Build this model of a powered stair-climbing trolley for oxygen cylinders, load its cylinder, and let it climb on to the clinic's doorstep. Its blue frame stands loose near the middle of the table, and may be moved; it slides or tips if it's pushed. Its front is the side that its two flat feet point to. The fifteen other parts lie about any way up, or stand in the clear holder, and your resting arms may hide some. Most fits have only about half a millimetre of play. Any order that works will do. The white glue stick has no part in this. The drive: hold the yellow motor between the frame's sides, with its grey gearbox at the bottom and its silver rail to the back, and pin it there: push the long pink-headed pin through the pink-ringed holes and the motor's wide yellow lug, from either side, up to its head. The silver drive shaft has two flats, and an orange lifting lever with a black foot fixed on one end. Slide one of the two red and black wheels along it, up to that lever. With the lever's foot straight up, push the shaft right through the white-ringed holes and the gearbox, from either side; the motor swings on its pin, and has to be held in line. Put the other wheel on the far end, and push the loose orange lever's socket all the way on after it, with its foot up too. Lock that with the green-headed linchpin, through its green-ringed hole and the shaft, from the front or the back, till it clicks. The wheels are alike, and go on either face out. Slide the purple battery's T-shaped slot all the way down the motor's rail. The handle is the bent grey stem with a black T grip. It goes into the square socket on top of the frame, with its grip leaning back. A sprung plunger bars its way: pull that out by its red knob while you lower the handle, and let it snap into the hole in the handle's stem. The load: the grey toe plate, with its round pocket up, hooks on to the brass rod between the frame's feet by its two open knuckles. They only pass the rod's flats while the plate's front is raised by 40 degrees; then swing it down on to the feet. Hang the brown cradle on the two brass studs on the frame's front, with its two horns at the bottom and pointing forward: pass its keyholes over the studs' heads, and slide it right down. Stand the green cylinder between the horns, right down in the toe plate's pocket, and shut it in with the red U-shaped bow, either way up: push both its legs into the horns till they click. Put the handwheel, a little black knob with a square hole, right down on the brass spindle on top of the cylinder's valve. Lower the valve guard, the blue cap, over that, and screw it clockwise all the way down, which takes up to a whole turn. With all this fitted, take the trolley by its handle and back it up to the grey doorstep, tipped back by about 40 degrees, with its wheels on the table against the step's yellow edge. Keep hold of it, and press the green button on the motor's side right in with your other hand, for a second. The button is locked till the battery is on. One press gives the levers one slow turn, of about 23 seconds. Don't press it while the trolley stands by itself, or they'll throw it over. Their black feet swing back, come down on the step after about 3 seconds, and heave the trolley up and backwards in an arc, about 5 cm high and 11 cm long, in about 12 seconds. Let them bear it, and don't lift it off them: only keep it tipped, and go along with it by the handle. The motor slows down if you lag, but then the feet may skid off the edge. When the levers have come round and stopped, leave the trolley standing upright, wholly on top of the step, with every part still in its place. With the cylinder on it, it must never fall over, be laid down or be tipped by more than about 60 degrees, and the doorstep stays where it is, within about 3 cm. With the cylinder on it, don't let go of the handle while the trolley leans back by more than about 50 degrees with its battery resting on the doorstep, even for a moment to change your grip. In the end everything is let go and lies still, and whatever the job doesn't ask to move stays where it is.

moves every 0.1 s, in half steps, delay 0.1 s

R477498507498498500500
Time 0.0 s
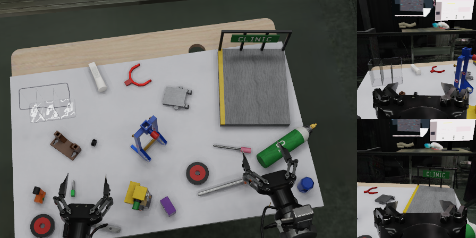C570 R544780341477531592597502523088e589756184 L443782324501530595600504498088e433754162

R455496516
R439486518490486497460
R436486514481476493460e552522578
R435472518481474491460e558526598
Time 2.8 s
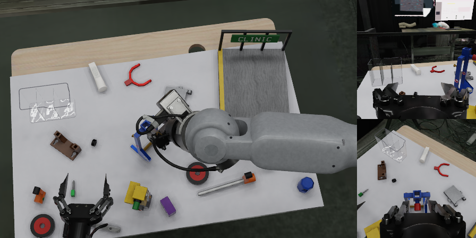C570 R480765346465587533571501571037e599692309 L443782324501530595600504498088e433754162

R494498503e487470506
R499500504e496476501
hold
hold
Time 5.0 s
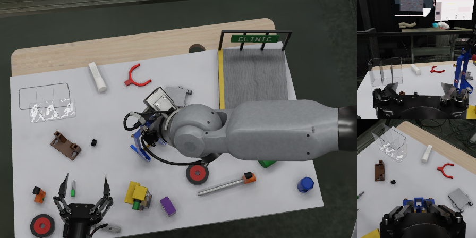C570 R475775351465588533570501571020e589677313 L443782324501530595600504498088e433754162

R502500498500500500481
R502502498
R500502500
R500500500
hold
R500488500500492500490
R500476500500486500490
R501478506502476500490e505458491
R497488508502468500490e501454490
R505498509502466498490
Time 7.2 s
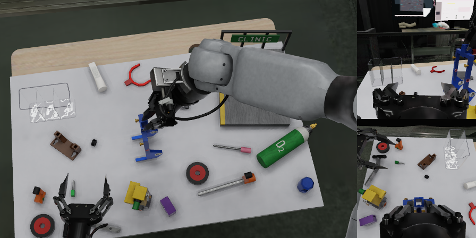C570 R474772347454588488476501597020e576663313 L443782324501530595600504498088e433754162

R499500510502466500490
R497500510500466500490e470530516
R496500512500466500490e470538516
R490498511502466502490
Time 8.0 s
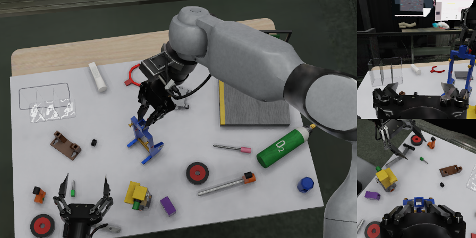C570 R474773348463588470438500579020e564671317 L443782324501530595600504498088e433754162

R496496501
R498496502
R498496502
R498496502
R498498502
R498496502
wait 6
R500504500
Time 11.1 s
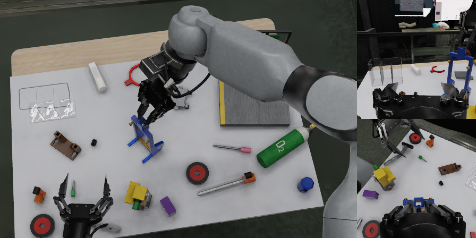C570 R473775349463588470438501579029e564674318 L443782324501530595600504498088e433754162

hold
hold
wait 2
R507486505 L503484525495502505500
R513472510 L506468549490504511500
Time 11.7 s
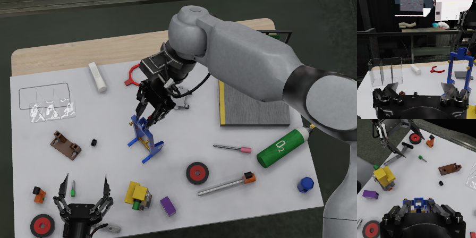C570 R474774349464588469438502579031e565674318 L443783324501533594600505497088e432756166

R516464516 L509442566492504515500
R517482520499510504500 L514440564492506515481
R517502520499518506500 L520438563492508513481
R522514517497522506500 L520440563492508513487e319470649
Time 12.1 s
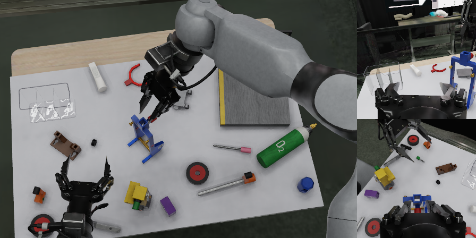C570 R477770353459587472444500583031e569673317 L445774336501542591599515493073e420761183

R515512506497514504500e534518499 L516452547497506508500
R517518510498514502539e534522499 L515462538490510515500e303394649
R514520516497518506539 L526456544486512512500e336380672
R522524519497520506527 L527442552488512515500
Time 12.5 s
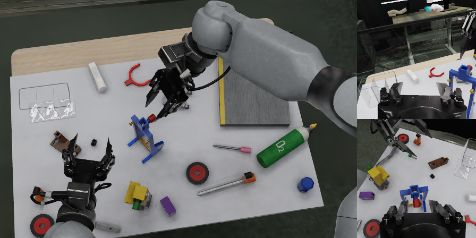C570 R480773357454585476454500589060e576676317 L449766345503549587598517487070e393750209

R517518510499514504509 L517454541494508511500
R517522510499514504500 L521454537495510509500e457414597
R522530517497518504500 L532456534487512506500
R529536522497522504500 L528436544489514509500
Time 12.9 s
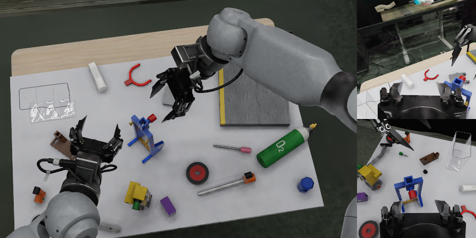C570 R484778361448584482466499594069e581679316 L455758351507557582595521477070e379731234

R520524515498514502500 L518452535495510505500
R522528513498514502500 L519454527494508503500
R523536523499520504500 L540460515484514498500e493390566
R533544527499524504500 L541436528486516498500
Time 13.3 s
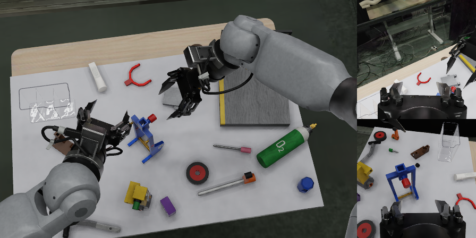C570 R488783366444582489478498598069e586683315 L463750355515564575592518466070e376712249

R520528513498514502500 L519456523492508501500
R524532515497516504500 L524460513492508497500
R530544530499522506500e530540490 L545466498483514490500e507404523
R538550529497522504500 L535454507485512490500e508402519
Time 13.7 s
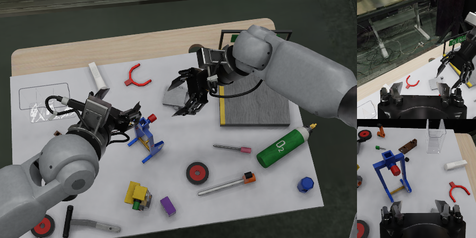C570 R493791370441580496492499600069e590688313 L471742356525571566589509456070e376694257

R532546531500524502500 L526460503485508488500
R531544536501526504500 L531468492484510484500
R533544527499522504500 L527474492486508486500e508434499
R536546529498524502500 L519478490484506486500e509436495
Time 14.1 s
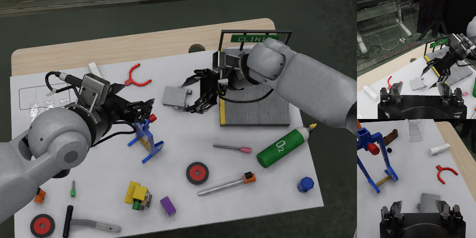C570 R499801377439579506508499600069e595695311 L478735355538574555586494450070e378680258

R537544537499528504500 L520482485480508481500
R535538529500522502500e518536488 L513486490486504484500
R519520511500510500500 L510490485482502483500
R501500506 L520490470475506476500e510444487
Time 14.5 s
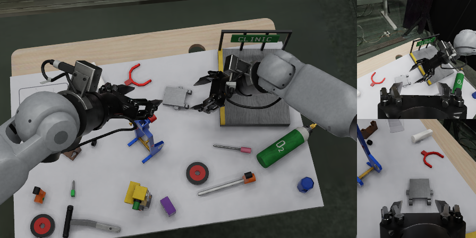C570 R505807382440578514522500597069e597700310 L483733350551575543581475448070e379670257

L507492475475504475500
L501498474475502475500
L496504471473500474500
L494506471473500476500e517448492
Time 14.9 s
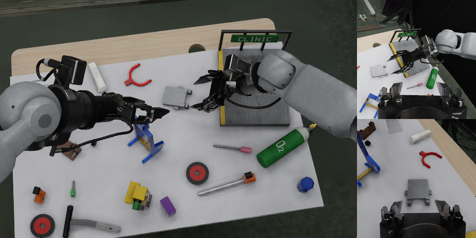C570 R505807382439578514523500597069e597701309 L486731343567569527572449452070e381661255

L488512472471498476500e523446497
L483514474471498476500
L477518473471496478500
L475520473471496478500e538450519
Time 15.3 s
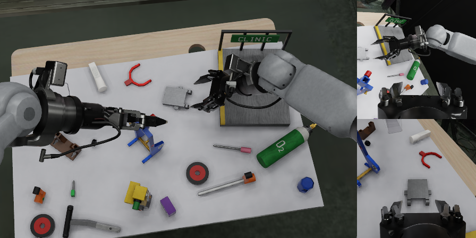C570 R505807383439578515523499597069e597701309 L485732336580559513559427465070e385653255

L473522474472498480500e545452526
L470524480476496485500
L476520487479496489500
L483516488483498490500e535478529
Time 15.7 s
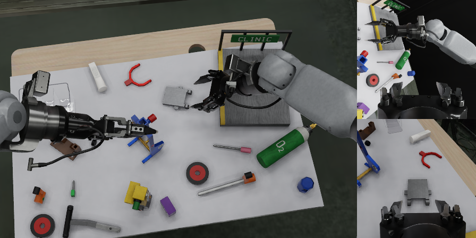C570 R505807383439578515523499597069e597701309 L481735331587549504549415480070e391647259

L483516490487498494500
L483514494491498495500
L487510494491498493500e521492521
L489512492489498494500e529488526
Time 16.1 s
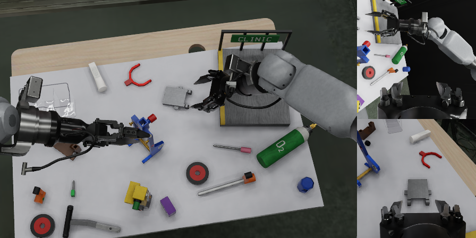C570 R505807383439578515523499597069e597701309 L479737329590543501543411487070e395645263

L487514492488498496500
L491508495492500497500
L494506497e518492515
L498504500e515490510
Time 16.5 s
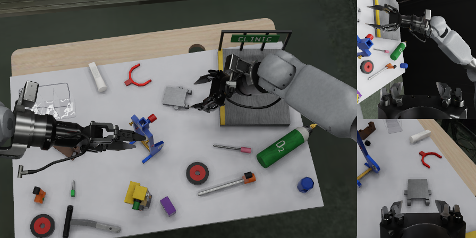C570 R505807383439578515523499597069e597701309 L477738328591541499541409492070e399644266

L498504502
hold
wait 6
R490514503
R481524504
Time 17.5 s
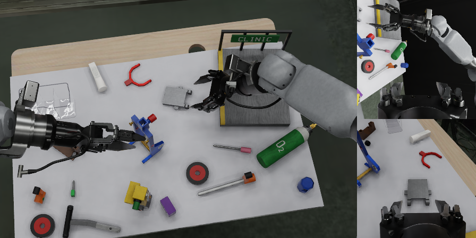C570 R504808383439578515523499597069e596702310 L477739328591542499542409492070e400643267

R477528503498500500500
R485516504
R489512505
R491512505
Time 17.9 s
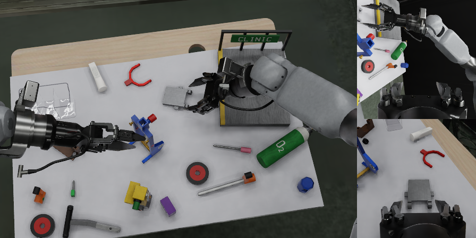C570 R501812383440578514523500597069e593704311 L477739328591542499542409492070e400643267

R489512505
R489512505
R489510505
R490510503
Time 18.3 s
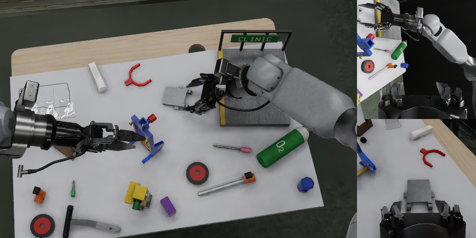C570 R499815383440578514522500597069e591706312 L477739328591542499542409492070e400643267

R493508505
R496504503500502500460
R498500502500502500460
R498498500500500500460
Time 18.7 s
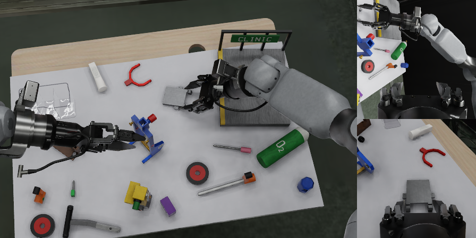C570 R498816384440578515523500597053e590707312 L477739328591542499542409492070e400643267

R498498500498500500460
R500500500498500500460
R500500502500500500460
hold
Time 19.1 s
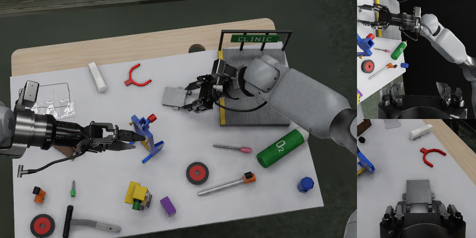C570 R498816384440578514523501597053e591706312 L477739328591542499542409492070e401643268

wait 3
R501478496508500503490 L518508500
R503458490513498506490 L536518501
R505448476523496511490 L529518494e538488529
R502450468530494514490 L511508491e541482524
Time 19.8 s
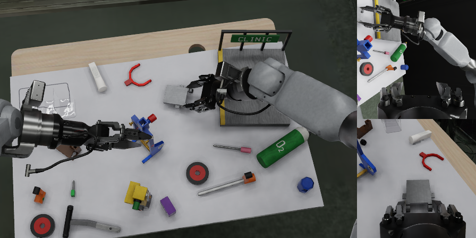C570 R499809384437574523523490597053e597704308 L482740329591541499541409492070e403643270

R500454456532492516490 L499506496
R498452455532492516490
R500454456532494516490e561508454 Le529486512
R500456454530494516490e554512455 Le534484515
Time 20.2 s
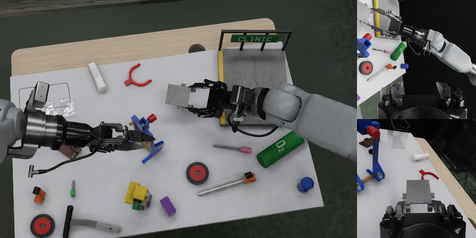C570 R501799377428559537521468592053e610702300 L482740329591541499541409492070e408641273

R498454455530492516490 L499504496
R497450461534492517490 L498502498
R499454460534494515490
R500460454530494514490
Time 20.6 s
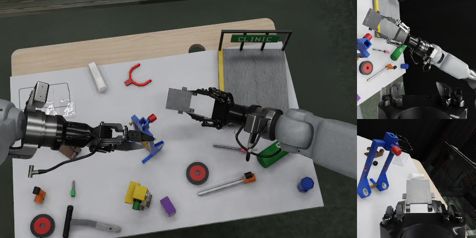C570 R501788370420539546522447582053e618704293 L481741329591542499542409492070e412639274

R496456455530492514490 Le513494506
R497456459533492512490 Le515494506
R497456459533494512490e518520472
R497458459533494512490e516524474
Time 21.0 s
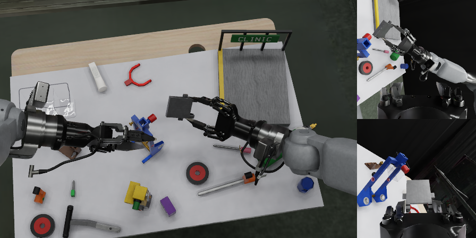C570 R500778362415519549523430568053e622706288 L481741329591542499542409492070e413639275

R495454459534494515490
R495454461535494513490
R495456461535494511490
R495454463535494513490
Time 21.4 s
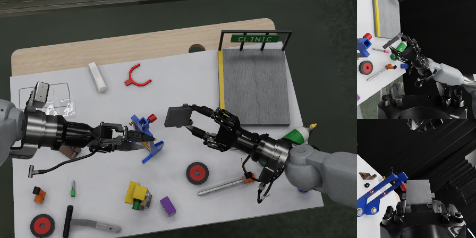C570 R499769353411498547527417548053e624710285 L481741329591542499542409492070e413639275

R493456463535496513490
R491460464535496511490
R489458464535496511490
R488458466535498511490e495526495
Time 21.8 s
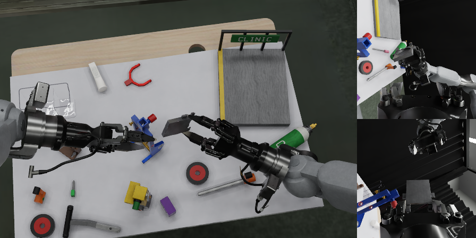C570 R497759345411479540533409526053e623714284 L481741328591542499542409492070e413639275

R486462466535498511490e493526495
R488466470531498510490
R492476481522498505490
R494480485514500504490
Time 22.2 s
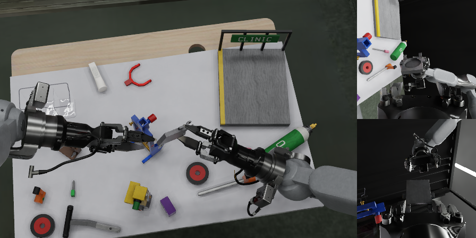C570 R495753338412466532539408507053e622718284 L481741328591542499542409492070e413639275

R494482485512500504490
R490482483510500503490
R492484487508500503490
R494486487506498503490
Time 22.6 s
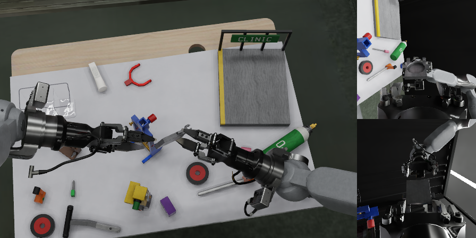C570 R494750336413462530540408500053e622718284 L481741328591542499542409492070e413639275

R495486489506500503490
R493486491506500503490
R493486489506500503490
R495490491
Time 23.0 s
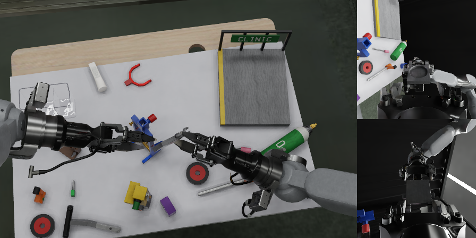C570 R493748334413460528541409497053e621719284 L481741328591542499542409492070e413639275

R497494496
R498496498
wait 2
L514508500
L524514499502498498500
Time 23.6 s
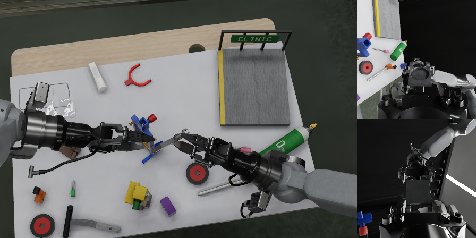C570 R493747333413459528542409497053e621719284 L482741329591542500542409492070e414639276

L529516496
L519512494
L516510498
L514510500
